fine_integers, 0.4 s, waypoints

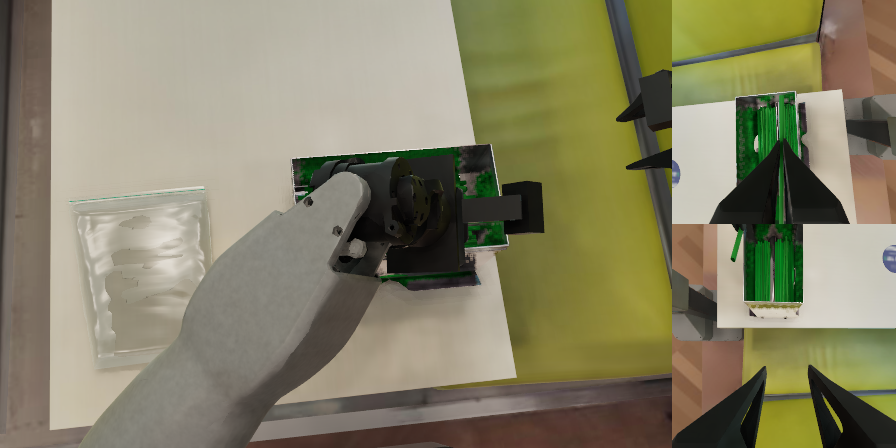R 529 -266 254, 9 44 -89, 100 -1 9, 49. L 468 -65 228, 14 -49 -86, -98 6 -19, 4. Camera 305 96 844, 27 -8 -96, -10 -99 5
52937,-26615,25378,-19867,-20197,-5576,4856,46842,-6527,22849,18849,-21090,6911,403

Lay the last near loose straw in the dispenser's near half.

52944,-26621,25376,-19870,-20194,-5577,5024,48466,-7522,14524,19532,-19689,1336,0
